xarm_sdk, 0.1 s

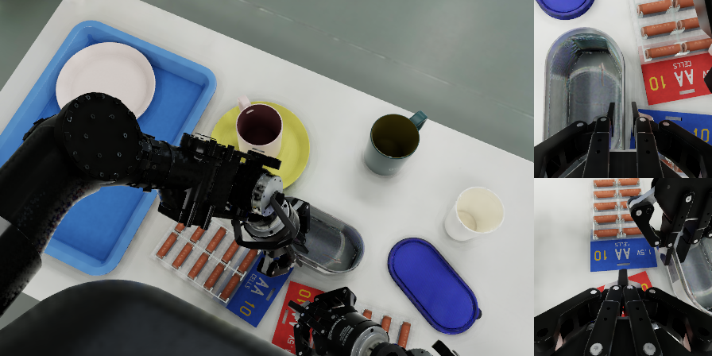R 225 -21 80, 15 69 -71, 98 -21 0, 0. L 310 12 44, -2 -37 -93, -100 5 0, 21. Camera 112 -23 1000, 30 14 -95, 42 -91 0
right.set_servo_cartesian([225.2, -21.3, 79.6, -179.9, -44.9, 77.6])
right.set_gripper_position(0)
left.set_servo_cartesian([310.2, 11.9, 44.0, -179.9, -21.9, -93.0])
left.set_gripper_position(206)

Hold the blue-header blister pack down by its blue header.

right.set_servo_cartesian([225.2, -21.2, 79.6, -179.9, -44.9, 77.7])
right.set_gripper_position(4)
left.set_servo_cartesian([309.8, 15.1, 58.6, -179.9, -21.9, -93.1])
left.set_gripper_position(209)
